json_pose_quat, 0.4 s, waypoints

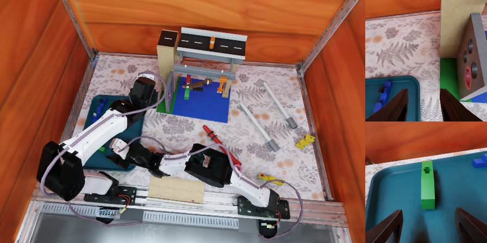R 169 332 47, 25 93 -26, 97 -26 -1, 53. L 384 194 196, 80 4 -60, -3 -99 -10, 34. Camera -135 19 940, 47 2 -88, 8 -100 2
{"right": {"position": [0.169, 0.332, 0.047], "rotation": [0.372, -0.632, -0.483, -0.479], "gripper": 0.053}, "left": {"position": [0.384, 0.194, 0.196], "rotation": [0.039, -0.893, 0.037, -0.448], "gripper": 0.034}}

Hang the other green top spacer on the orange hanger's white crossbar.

{"right": {"position": [0.171, 0.343, 0.041], "rotation": [0.376, -0.628, -0.484, -0.479], "gripper": 0.054}, "left": {"position": [0.384, 0.193, 0.196], "rotation": [0.032, -0.892, 0.039, -0.449], "gripper": 0.035}}
